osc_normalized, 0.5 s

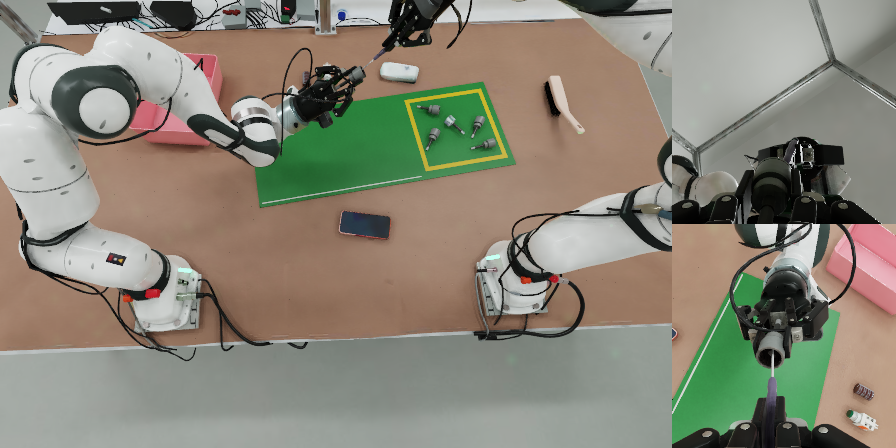R 447 -130 431, -3 53 -85, 86 44 25, 10. L 426 -54 359, 14 -83 54, 83 39 39, 30. Camera -174 26 1018, 31 -2 -95, -4 -100 1

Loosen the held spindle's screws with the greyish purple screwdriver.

[-0.026, -0.025, 0.043, -0.006, 0.288, -0.315, 0.99, -0.036, 0.015, 0.033, 0.062, -0.366, 0.244, 1.00]
